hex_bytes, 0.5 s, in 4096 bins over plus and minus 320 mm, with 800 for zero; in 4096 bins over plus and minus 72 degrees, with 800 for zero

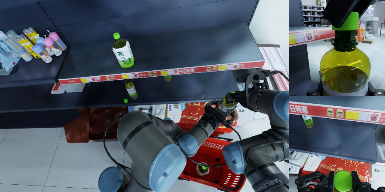R 268 641 366, -8 77 63, 99 0 12, 29. L 274 742 373, 76 12 64, 65 0 -76, 57. Camera 674, -17 83 53, 98 19 0

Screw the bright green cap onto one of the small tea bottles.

7EB80081A800800800FFD800800800800800800CBB
